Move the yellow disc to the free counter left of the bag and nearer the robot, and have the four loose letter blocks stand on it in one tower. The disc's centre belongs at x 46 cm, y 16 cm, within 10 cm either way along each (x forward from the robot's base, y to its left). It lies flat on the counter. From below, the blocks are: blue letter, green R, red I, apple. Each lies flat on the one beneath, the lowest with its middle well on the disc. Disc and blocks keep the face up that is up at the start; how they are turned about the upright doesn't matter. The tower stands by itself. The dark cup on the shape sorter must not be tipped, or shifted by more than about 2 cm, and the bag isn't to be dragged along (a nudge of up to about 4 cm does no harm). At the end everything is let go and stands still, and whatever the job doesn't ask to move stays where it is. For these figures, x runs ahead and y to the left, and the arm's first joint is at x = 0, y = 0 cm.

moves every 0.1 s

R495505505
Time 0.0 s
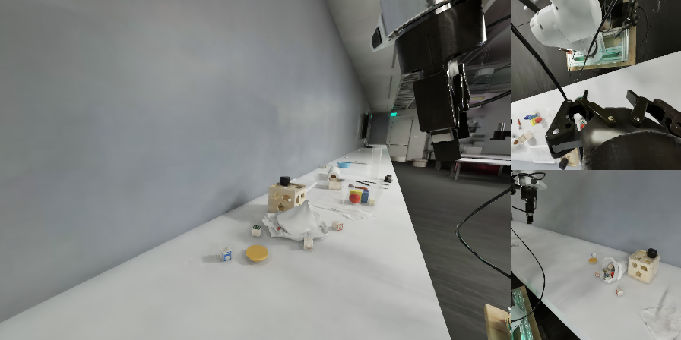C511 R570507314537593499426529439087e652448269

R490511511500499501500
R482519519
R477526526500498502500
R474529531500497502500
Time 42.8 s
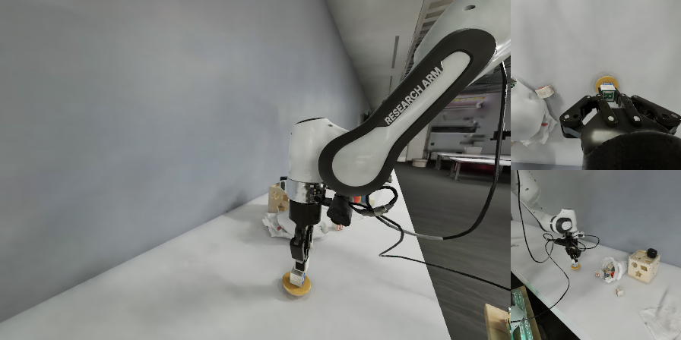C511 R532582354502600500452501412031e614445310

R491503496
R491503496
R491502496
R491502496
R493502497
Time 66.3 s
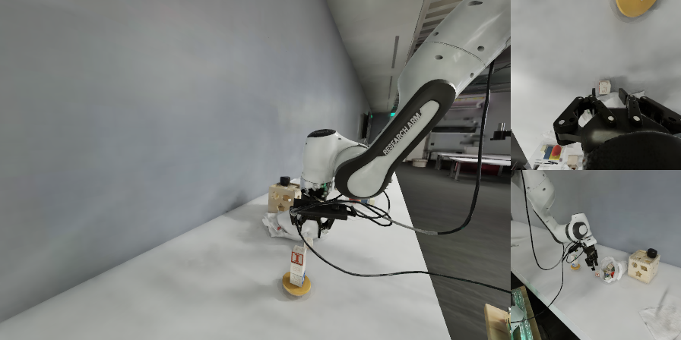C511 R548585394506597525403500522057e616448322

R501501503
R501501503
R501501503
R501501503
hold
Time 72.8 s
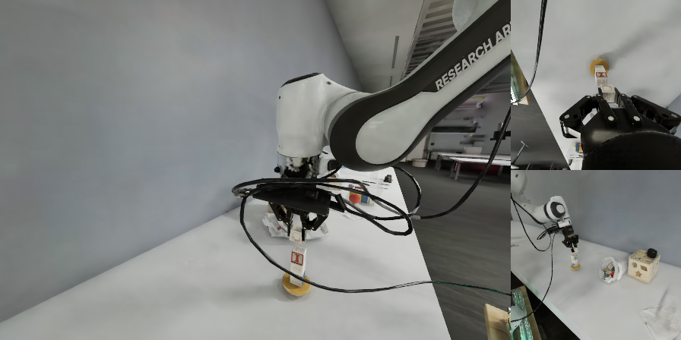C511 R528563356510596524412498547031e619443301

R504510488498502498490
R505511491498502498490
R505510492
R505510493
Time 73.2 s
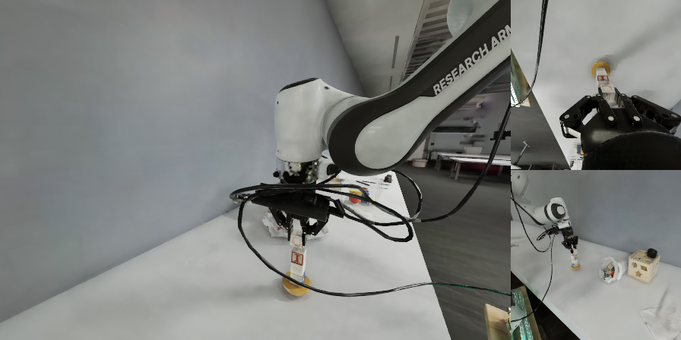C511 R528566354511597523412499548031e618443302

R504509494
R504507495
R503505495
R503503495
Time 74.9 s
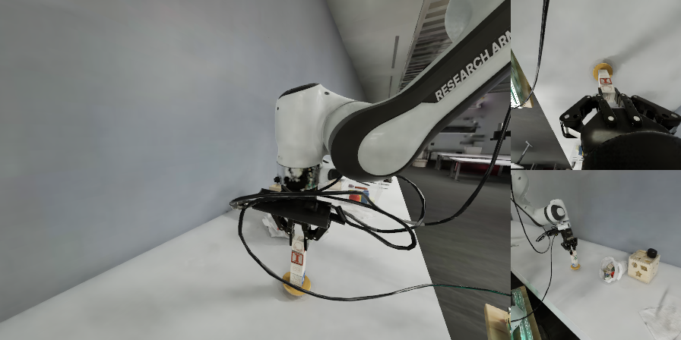C511 R529568353512597522413500549031e618443302

hold
hold
hold
hold
hold
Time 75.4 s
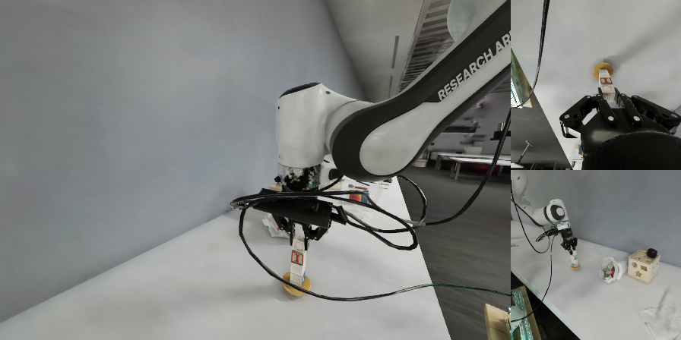C511 R529568353512597523413500549031e618443302

R499501500500499500527
R499501500500499500527
R499501500500499500527
R499501500500500500518
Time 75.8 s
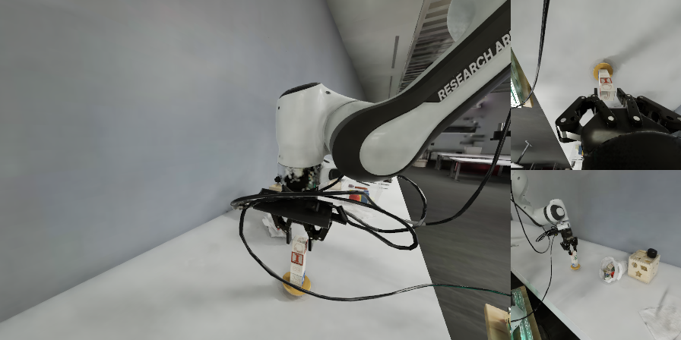C511 R529568353512597523412500548053e618443302

R499492499500500500508
R498483498
R497472496500500500531
R497464493499500499531
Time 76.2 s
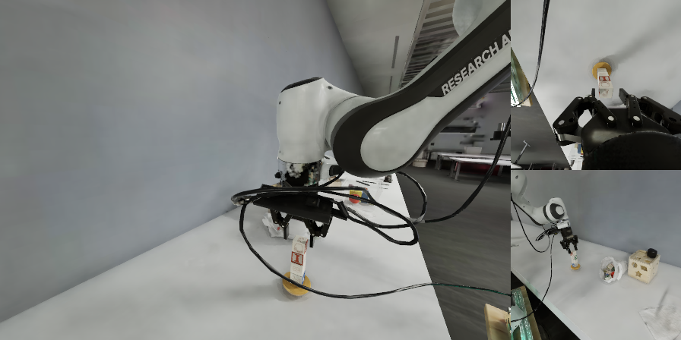C511 R529564353511596524412499548064e619443300

R496459488499501499529
R494458484498501499519
R492460479498501499510
R491463476
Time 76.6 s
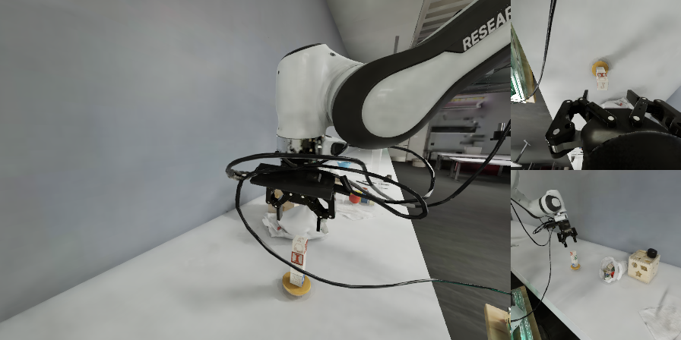C511 R527553351511596524412498548088e623442295

R493474481498501498500
R496484486497501498500
R498492492497501498500
R499497494497502498500
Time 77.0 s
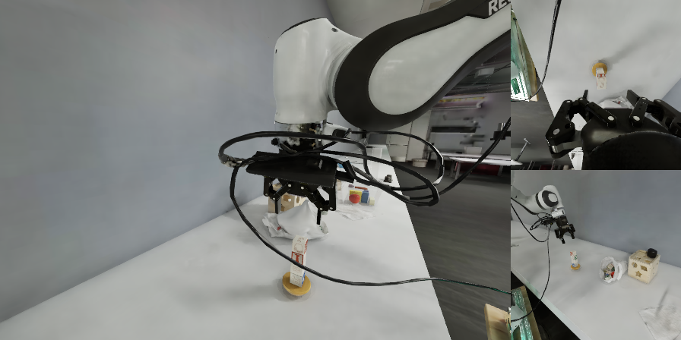C511 R526549348511596525412498547088e624442293

R499498495497501498500
R499498495497501499500
R498498495497501499500
R498499496
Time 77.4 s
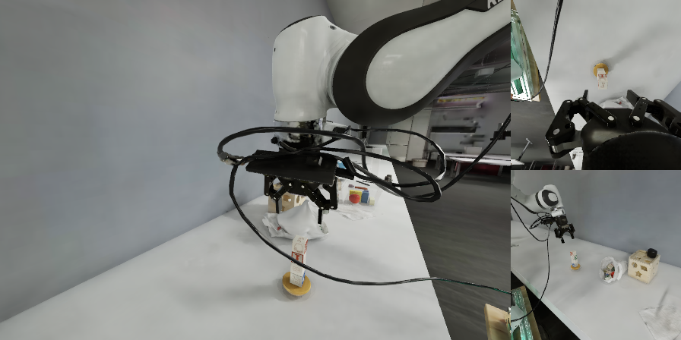C511 R526548347512596524412499548088e624442293

R498500498
R498501499
R499502500
hold
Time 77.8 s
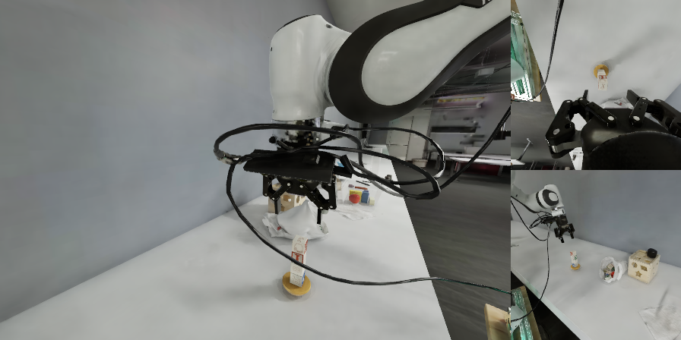C511 R525548346513597522412500548088e623442293

hold
hold
hold
hold
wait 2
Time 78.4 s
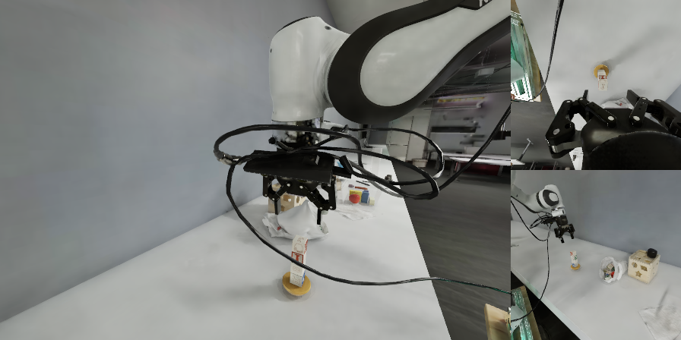C511 R525548346513597522412501548088e623442294

hold
hold
hold
hold
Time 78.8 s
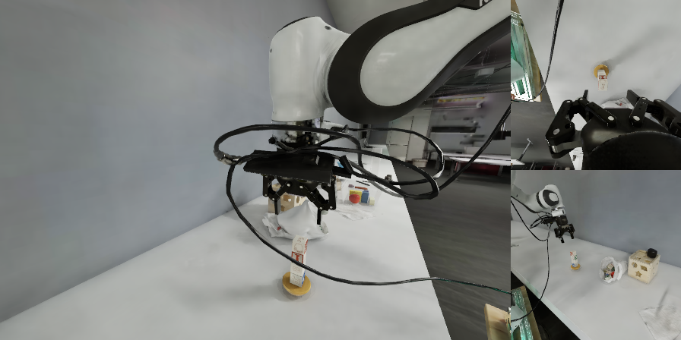C511 R525548346513597522412501548088e623442294

hold
hold
hold
hold
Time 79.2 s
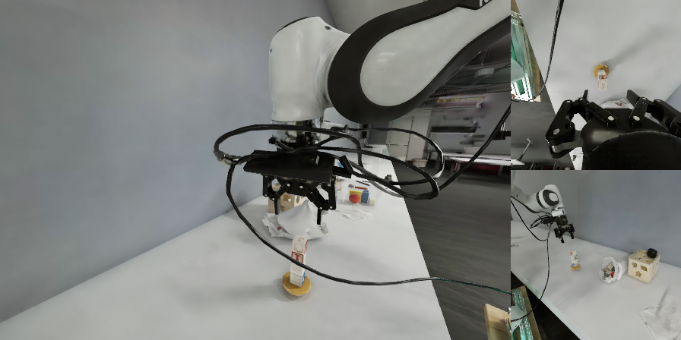C511 R525548346513597522412501548088e623442294

hold
hold
hold
hold
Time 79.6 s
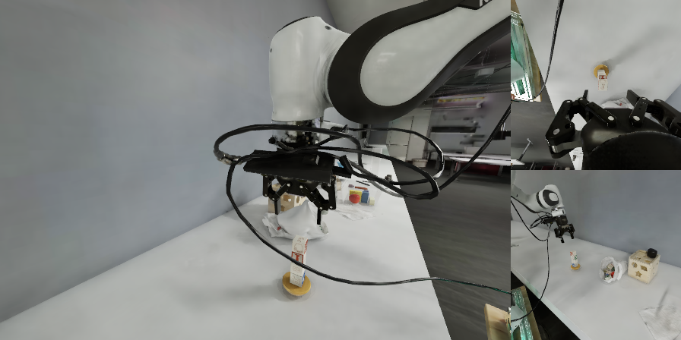C511 R525548346513597522412501548088e623442294

done
